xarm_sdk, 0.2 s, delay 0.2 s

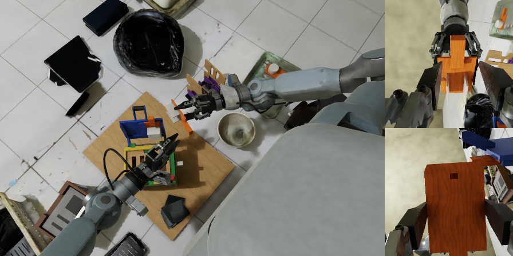R 371 -155 392, 53 85 -1, -19 11 -98, 62. L 310 -82 411, 0 -99 -13, -19 12 -97, 42. Camera 123 51 1200, 21 -23 -95, -75 -67 0
right.set_servo_cartesian([371.0, -155.5, 392.4, -90.3, 12.8, -32.1])
right.set_gripper_position(519)
left.set_servo_cartesian([309.7, -82.3, 410.9, -97.4, -10.7, -178.5])
left.set_gripper_position(349)

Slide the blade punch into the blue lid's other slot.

right.set_servo_cartesian([371.0, -155.3, 392.7, -90.4, 12.8, -32.1])
right.set_gripper_position(175)
left.set_servo_cartesian([310.3, -109.1, 409.2, -97.2, -10.6, -178.6])
